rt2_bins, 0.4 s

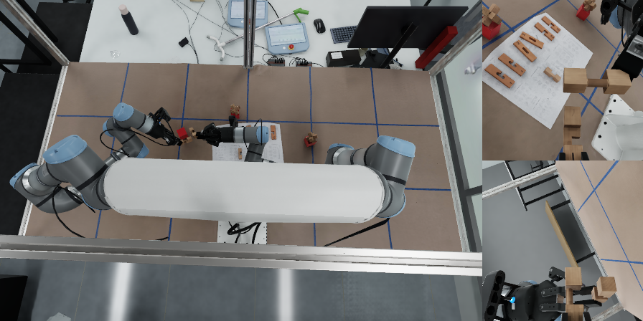R 342 216 369, 2 98 -17, -43 -15 -89, 17. L 324 321 326, -11 -60 -79, -75 -47 47, 18. Camera -181 -4 1635, 30 1 -95, 3 -100 -1

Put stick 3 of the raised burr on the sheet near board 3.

0 128 127 127 128 128 128 254 128 128 128 128 128 128 255
